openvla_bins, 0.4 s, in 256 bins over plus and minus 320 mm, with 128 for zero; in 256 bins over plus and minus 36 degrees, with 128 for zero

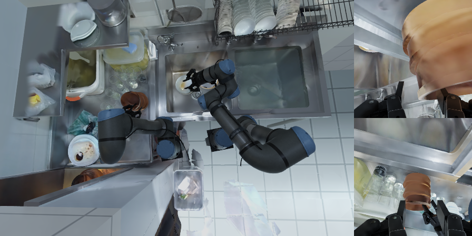R 55 -209 1066, -64 14 76, 22 98 1, 42. L -276 -80 1218, 44 -63 64, -82 -57 1, 43. Camera 1660, -10 -15 -98

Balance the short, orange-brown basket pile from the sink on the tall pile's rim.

128 128 128 128 128 128 124 129 127 129 128 128 128 114
